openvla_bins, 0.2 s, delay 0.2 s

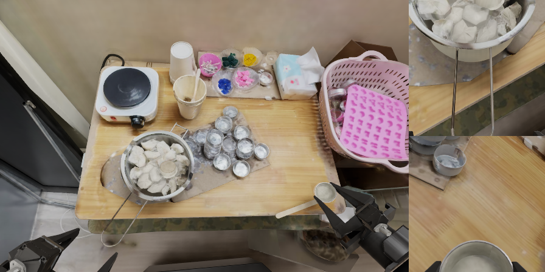R 243 116 443, -43 -54 72, 75 -66 -4, 38. L -160 160 318, 28 -29 92, 88 46 -12, 64. Camera 511, 7 -39 -92

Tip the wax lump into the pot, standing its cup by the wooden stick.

123 129 150 117 116 146 84 128 128 128 128 128 128 166
